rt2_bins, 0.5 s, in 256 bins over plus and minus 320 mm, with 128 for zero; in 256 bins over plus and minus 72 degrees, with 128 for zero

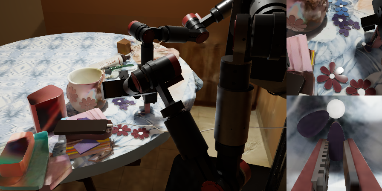R 336 1 15, 0 0 -100, 47 -88 0, 10. L 366 170 187, 41 -71 -57, -86 -50 0, 70. Camera 80 914 666, 24 -81 -53, -96 -28 -1

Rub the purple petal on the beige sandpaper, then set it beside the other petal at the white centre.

0 128 128 127 128 128 127 255 128 128 128 128 128 128 0
